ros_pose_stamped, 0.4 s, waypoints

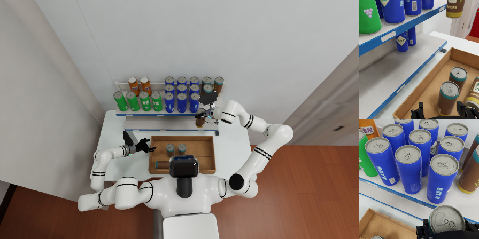R 420 -125 413, 52 20 -83, 37 -93 0, 56. L 324 186 237, 43 -64 -64, -83 -56 0, 61. Camera -150 29 1319, 51 -2 -86, -5 -100 0
right_pose: {position: {x: 0.4197, y: -0.1249, z: 0.4133}, orientation: {x: -0.940, y: -0.179, z: -0.284, w: 0.053}}
right_gripper: {position: 0.0565}
left_pose: {position: {x: 0.3237, y: 0.1858, z: 0.2375}, orientation: {x: 0.800, y: -0.423, z: 0.376, w: 0.200}}
left_gripper: {position: 0.0612}

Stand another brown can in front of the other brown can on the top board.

right_pose: {position: {x: 0.4679, y: -0.1973, z: 0.4689}, orientation: {x: -0.942, y: -0.177, z: -0.281, w: 0.055}}
right_gripper: {position: 0.0150}
left_pose: {position: {x: 0.3115, y: 0.1543, z: 0.2050}, orientation: {x: 0.798, y: -0.405, z: 0.399, w: 0.201}}
left_gripper: {position: 0.0620}
